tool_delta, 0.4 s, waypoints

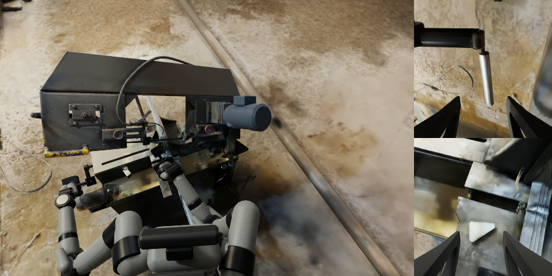R -219 1114 555, -39 78 49, 79 1 61, 43. L -655 1178 466, -25 88 41, 33 47 -82, 47. Camera 1725, 1 84 55, 100 -1 0

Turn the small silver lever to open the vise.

R508499496500503500501 L500502501499500500501
